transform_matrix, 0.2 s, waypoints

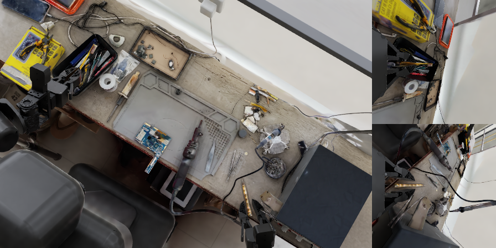R 259 -402 37, 58 50 -64, 65 -76 -1, 25. L 349 273 64, 78 0 -63, 10 -99 13, 4. Camera 219 -201 1363, 12 7 -99, 50 -87 0
right matrix: 0.492 0.648 0.581 0.259 0.413 -0.761 0.500 -0.402 0.767 -0.007 -0.642 0.037; gripper: 0.025
left matrix: 0.618 0.104 0.779 0.349 0.167 -0.986 -0.001 0.273 0.768 0.130 -0.627 0.064; gripper: 0.004

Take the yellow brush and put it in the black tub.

right matrix: 0.492 0.649 0.581 0.262 0.412 -0.761 0.501 -0.398 0.767 -0.007 -0.642 0.029; gripper: 0.026
left matrix: 0.618 0.102 0.779 0.349 0.165 -0.986 -0.002 0.273 0.768 0.130 -0.627 0.064; gripper: 0.026
